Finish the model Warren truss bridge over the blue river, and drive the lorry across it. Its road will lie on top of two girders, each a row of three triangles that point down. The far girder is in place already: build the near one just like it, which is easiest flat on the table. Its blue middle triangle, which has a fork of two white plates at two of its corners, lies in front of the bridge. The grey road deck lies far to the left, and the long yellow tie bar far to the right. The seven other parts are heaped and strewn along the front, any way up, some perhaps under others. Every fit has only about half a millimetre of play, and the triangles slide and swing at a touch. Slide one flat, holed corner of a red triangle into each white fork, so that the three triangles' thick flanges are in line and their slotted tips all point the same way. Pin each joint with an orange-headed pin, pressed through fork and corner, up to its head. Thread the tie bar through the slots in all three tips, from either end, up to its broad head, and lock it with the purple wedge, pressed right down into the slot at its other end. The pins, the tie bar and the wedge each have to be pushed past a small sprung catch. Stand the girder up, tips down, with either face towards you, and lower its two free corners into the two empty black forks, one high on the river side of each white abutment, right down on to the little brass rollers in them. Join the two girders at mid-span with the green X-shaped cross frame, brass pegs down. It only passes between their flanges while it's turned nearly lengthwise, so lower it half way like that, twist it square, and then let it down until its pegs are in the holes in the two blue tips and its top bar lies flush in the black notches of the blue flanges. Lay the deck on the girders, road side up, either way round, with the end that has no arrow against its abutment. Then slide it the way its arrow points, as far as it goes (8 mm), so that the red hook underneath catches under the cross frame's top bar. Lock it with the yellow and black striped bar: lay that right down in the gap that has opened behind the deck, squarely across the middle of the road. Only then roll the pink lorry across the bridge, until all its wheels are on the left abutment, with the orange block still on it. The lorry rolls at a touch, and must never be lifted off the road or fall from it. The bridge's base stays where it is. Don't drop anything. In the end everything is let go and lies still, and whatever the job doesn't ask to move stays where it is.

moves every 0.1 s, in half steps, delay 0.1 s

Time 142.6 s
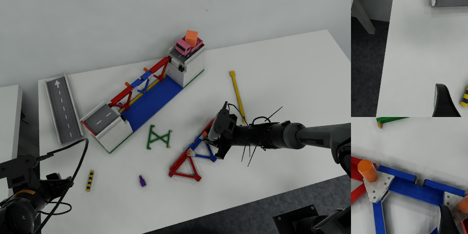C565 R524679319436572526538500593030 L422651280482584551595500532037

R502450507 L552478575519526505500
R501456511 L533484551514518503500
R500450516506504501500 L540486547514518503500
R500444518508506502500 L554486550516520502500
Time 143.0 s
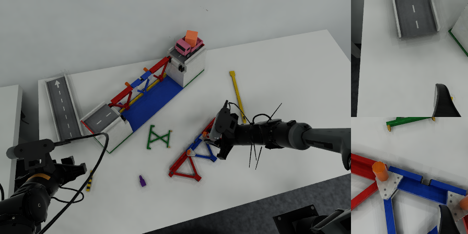C565 R525675317436573524536501593030 L429648291488579560598500520037

R501434523508506502500 L564484559518522502500
R500446518506504501500 L547486544514516501500
R504456544510512502500 L550488541514516501500
R508462570514520501500 L560488540514520501500
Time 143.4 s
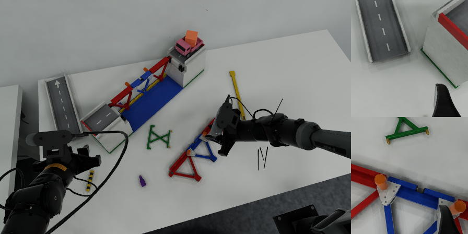C565 R525668319437573525537501593030 L438647299495574567600500508037

R513460590520528501500 L573488545516522500500
R511468573516524502500 L553488536512516501500
R515474572514524501500 L556490530513516499500
R518474579515526499500 L567490529513518499500
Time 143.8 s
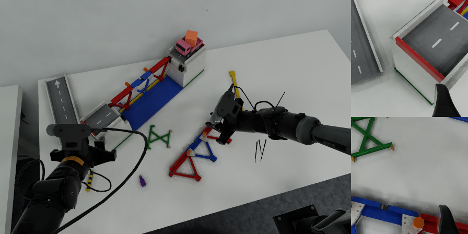C565 R526665328440571536547494588030 L448646304502570571600500497037

R521472590517528498500 L581490532515522499500
R518474570515524499500 L558490525513516499500
R524476568513524499500 L561492521511516499500
R527474573513526499500 L572494518511520497500
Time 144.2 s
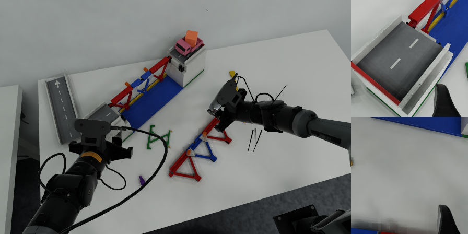C565 R529664338446570547557489582030 L459646308510566574599500487037

R533472582513530497500 L586496517513522497500
R527474564511524499500 L563494513511516499500
R533476566509526496500 L545494511509510498500
R540476574509530496500 L535494509507508498500
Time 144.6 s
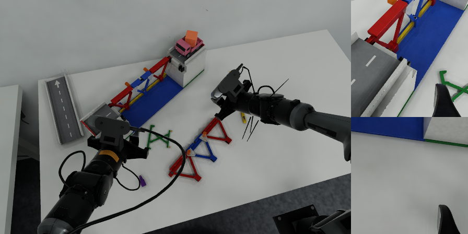C565 R533663348454569556566484573030 L470646310519563575597499477037

R541474574509532496500 L530494505506508499500
R542476564509530498500 L530496505506508499500
R538478553506528499500 L530494503506508499500
R534480545504524501500 L553498501509512498500
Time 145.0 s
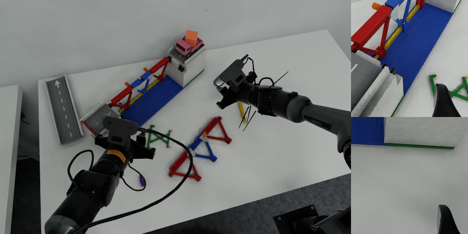C565 R538662357465568564574479564030 L474647311522562575596499472037

R531480543504522501500 L574502500509518496500
R528480538504520501500 L581504497509518496500
R537482542502526499500 L582510491507518496500
R546484548499530498500 L581512487507520498500
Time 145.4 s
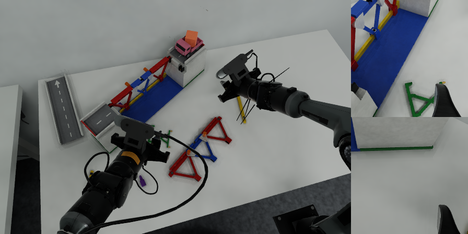C565 R542662362471568567580479556030 L486648310531559575593499463037

R553484552499532496500 L584514484507520498500
R540484537499524498500 L559508488507514498500
R540488530496524499500 L558512483505514497500
R539490532494524499500 L563520478505516497500
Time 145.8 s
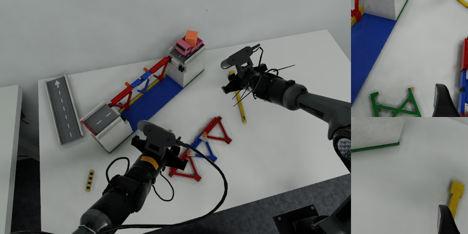C565 R549663368484571569587477544030 L498651308539557572588499453037

R545492536492528498500 L573528471502518499500
R537490526496522499500 L551522476502514499500
R534492521494520501500 L544532472500514502500
R532494520491522502500 L544544465497514503500
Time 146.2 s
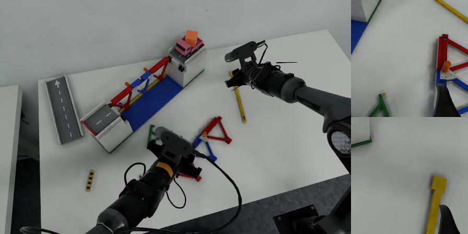C565 R555664372494575566591478534030 L509655304546556569584499445037

R536498521487526503500 L552556457495516505500
R529494515491520502500 L537542468497512503500
R524496510489516503500 L530542470497510503500
R520496509488516505500 L528542472497510503500
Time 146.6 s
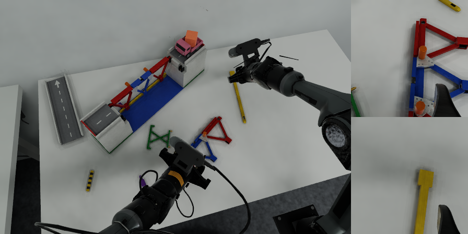C565 R559667374500579561595480526030 L515662299549559564579499439037

R518496509488516505500 L529544468495510503500
R515494508491514504500 L524540471495508503500
R513492507493510504500 L521532474497508503500
R509488506495508503500 L513520482
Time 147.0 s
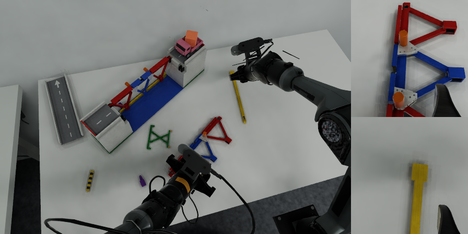C565 R561669374503584554597484520030 L520669295551562560576499435037

R507494504488510507500 L507510489
R508498502483512510500 L501504494
R506502499481514512500 L499502494
R504496501487510509500 L499500494
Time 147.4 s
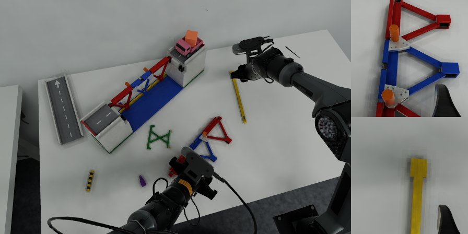C565 R562671374502589545598489516030 L521671294551563558575499434037

R500494500487508509500 L499502494
R496494501486506513500
R494494499484506515500
R494494499486506513500
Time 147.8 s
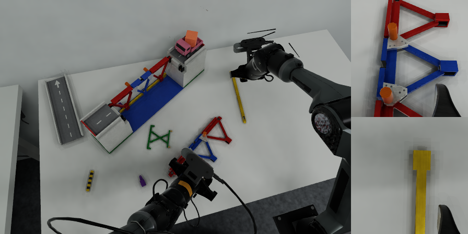C565 R561673373499593537599496513030 L521671293552563558575500434037

R496490501492504508500
R499484504497502505500
R501482506
R501480506
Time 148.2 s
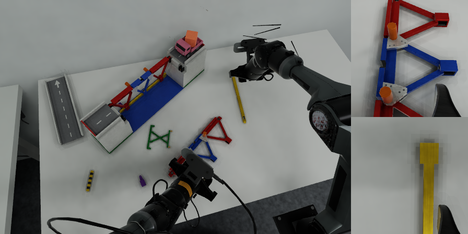C565 R561674372497595532599500512030 L521671293552563558575500434037

R501482506
R502482507
R502484507
R501486504
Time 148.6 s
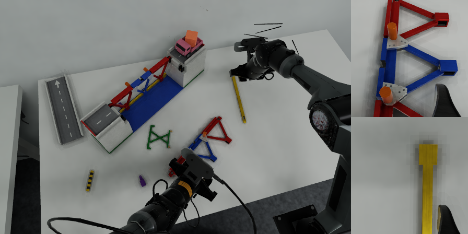C565 R561674373496595532599500512030 L521671293552563558575500434037

R500488502
R498492501
R500494502
hold
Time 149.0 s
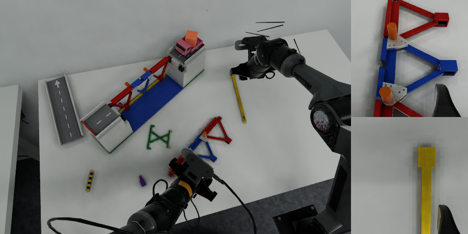C565 R561673373496594533599500512030 L521671293552563558575500434037

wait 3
R485506521 L516504518
R471512542 L532510537
R462520554 L543516550
R461528548498500500500 L539520549
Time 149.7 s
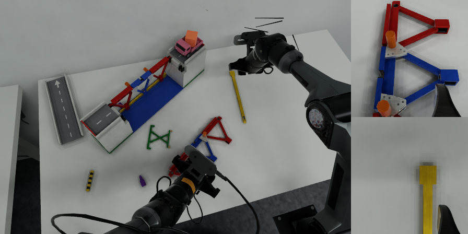C565 R559672380495594535599501512030 L525672298553561559575500434037

R468528531 L526520535498498501500
R476532523 L515526524
R481534518 L508530518
R485532513 L505526514
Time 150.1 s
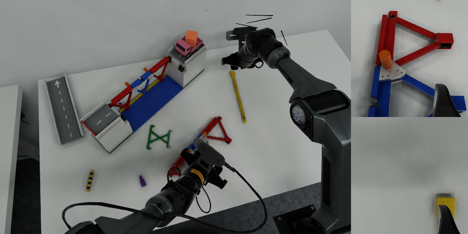C565 R555675386495594535599501512030 L529675302552562559575500434037

R489534503 L503522511
R492532498 L501518511
R494532499 L501516511
R494532499 L500516510
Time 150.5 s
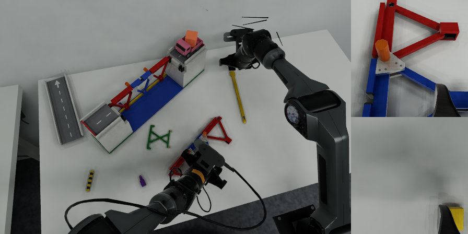C565 R554678386495594534599501512030 L529679302551563558575500434037

R494532501 L500516508
R494534501 L502516509
R494530499 L501512506
R494526499 L501508506
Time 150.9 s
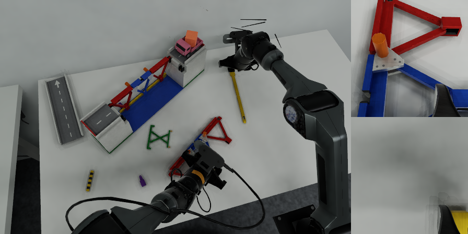C565 R554680387495594534599501512030 L530681302552563558575500434037

R494522499 L501502506
R494518499 L501502506
R494516499 L501502506
R494516499 L499502506
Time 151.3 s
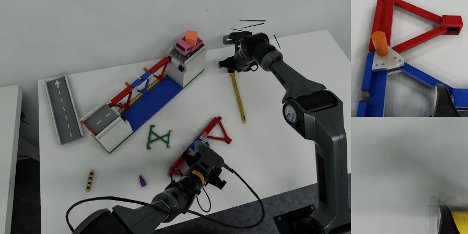C565 R554681386495594534599501511030 L530682302552563559575500434037

R496514499 L501500506
R498510500 L501498506
R500506500 L501498504
hold
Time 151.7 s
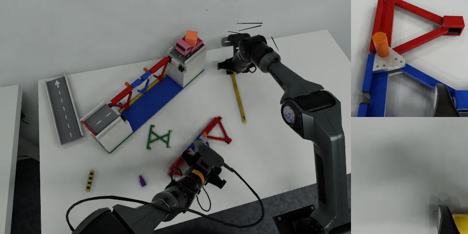C565 R553683386496594534599500512030 L530682303552562559575500434037

hold
hold
R500500500500500500479 L500500500502500500473
R500500500500500500479 L500500500502500500473
